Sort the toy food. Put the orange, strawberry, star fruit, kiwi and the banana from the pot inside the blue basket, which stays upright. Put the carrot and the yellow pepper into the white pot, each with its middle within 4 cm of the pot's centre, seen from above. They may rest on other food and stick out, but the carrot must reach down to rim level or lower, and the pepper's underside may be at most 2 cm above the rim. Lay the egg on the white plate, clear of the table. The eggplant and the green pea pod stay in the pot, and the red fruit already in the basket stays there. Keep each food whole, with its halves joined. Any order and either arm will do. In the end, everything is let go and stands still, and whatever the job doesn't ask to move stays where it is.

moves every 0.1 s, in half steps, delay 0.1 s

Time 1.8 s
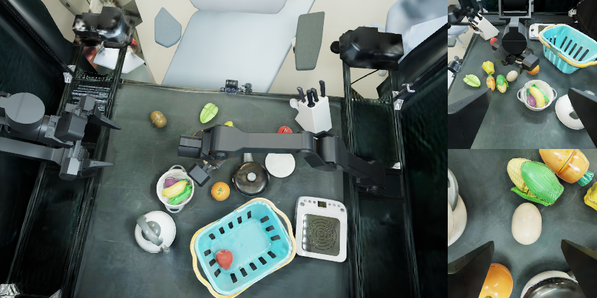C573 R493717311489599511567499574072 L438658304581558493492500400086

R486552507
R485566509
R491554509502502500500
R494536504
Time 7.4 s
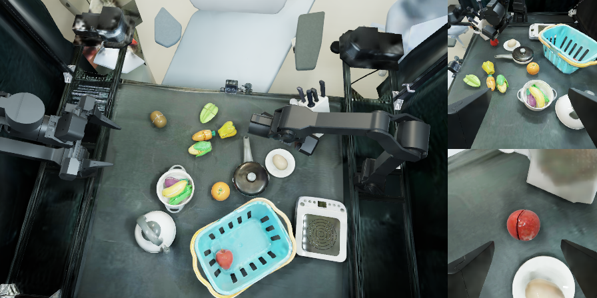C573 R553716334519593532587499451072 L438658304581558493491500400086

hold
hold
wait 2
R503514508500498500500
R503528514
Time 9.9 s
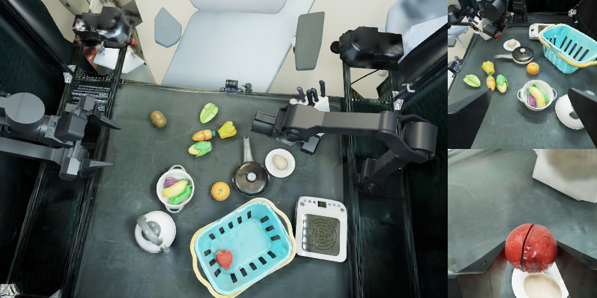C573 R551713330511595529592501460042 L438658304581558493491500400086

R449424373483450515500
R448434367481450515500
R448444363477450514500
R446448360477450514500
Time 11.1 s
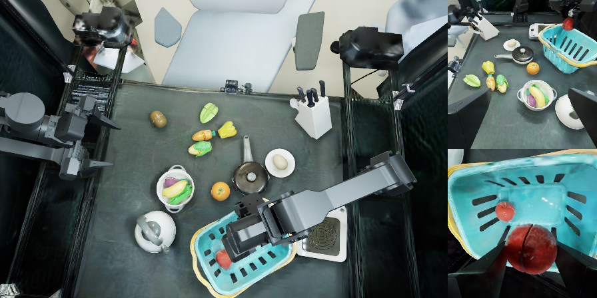C573 R519688249482596479587526543042 L438658304581558493491500400086

R473532428492484503500
R485532463498492502500
R495518488
R500506496
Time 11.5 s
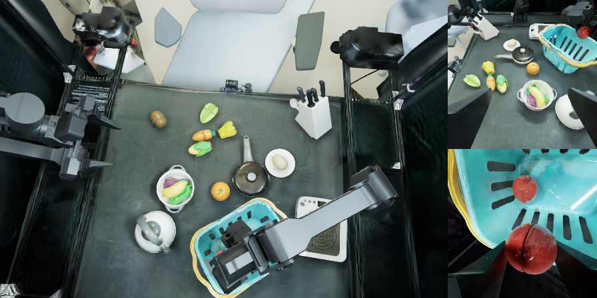C573 R514694236484595472581529551042 L438658304581558493491500400086

hold
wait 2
R498518500
R498540500
R496586502500502496500
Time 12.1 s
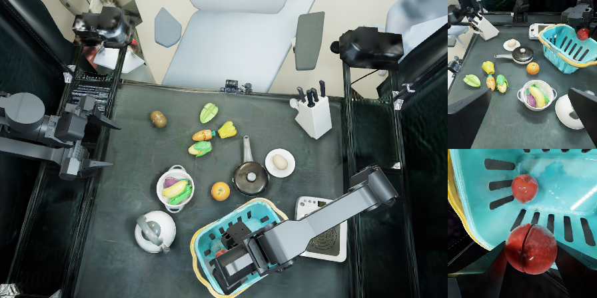C573 R514697235484595473581529551042 L438658304581558493491500400086

R494618502500504494500
R496622502
R498606498
R498572498
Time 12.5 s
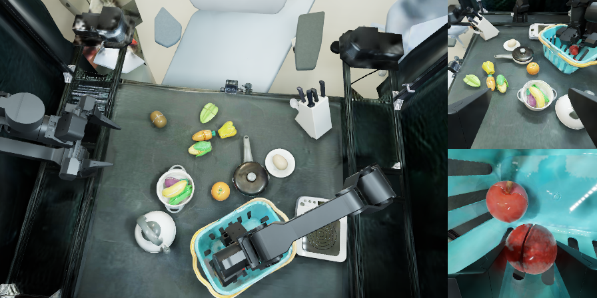C573 R513718236485595473583527549042 L438658304581558493491500400086

R498544498
R498518500498500500516
R500508498500500500516
R500502498500500500510
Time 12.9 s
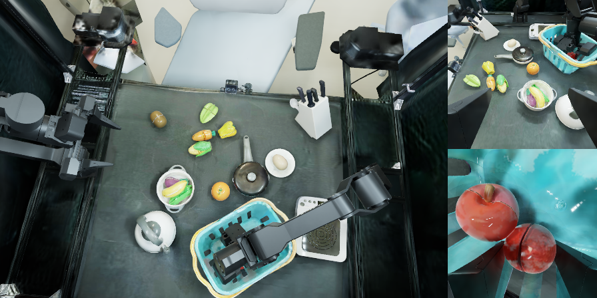C573 R513726236485595473583527549054 L438658304581558493491500400086

hold
hold
hold
R500476500
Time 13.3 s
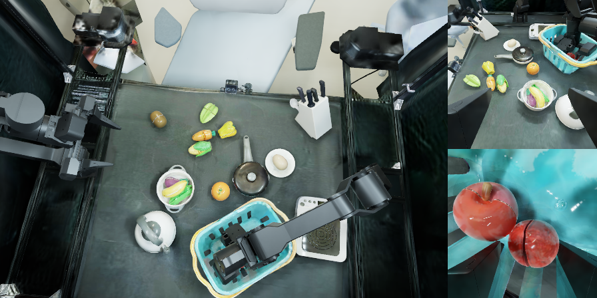C573 R514727236486595473583527549058 L438658304581558493491500400086

R502450500
R500408500
R502384502498500504500
R493384539503494508500
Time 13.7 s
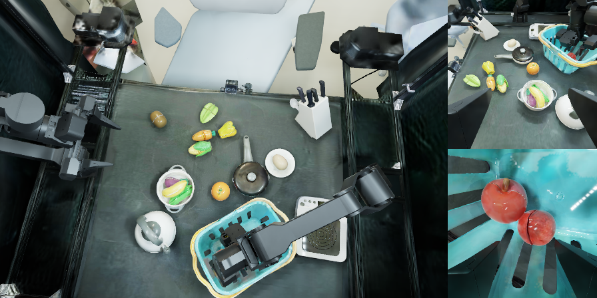C573 R513715236486595472583527549058 L438658304581558493491500400086

R483402577509490509500
R474420614515482511500
R471432630519478513500
R466458643521472511513
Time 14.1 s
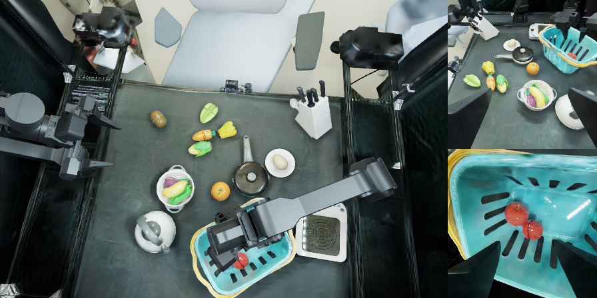C573 R509696252482595476576529558058 L438658304581558493491500400086

R465480651525470508513
R466528643522470500515
R467560631522470494506
R473592592515472487505
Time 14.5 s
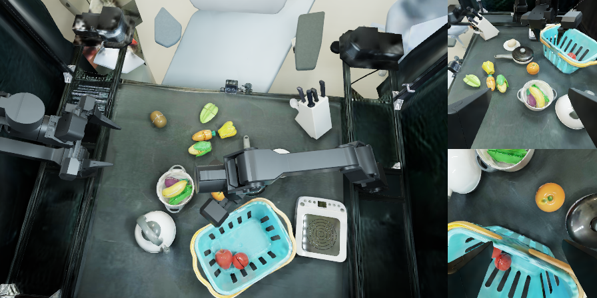C573 R502695280482597486561522576077 L438658304581558493491500400086

R480608558511472481500
R490586525507480483500
R494558506503490488500
R498524500502496494500
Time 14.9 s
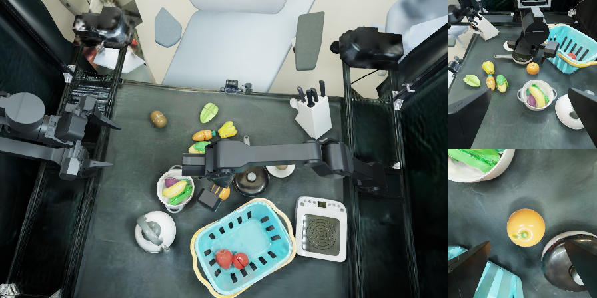C573 R499713290495599490550511586080 L438658304581558493491500400086

R500506500
hold
hold
hold
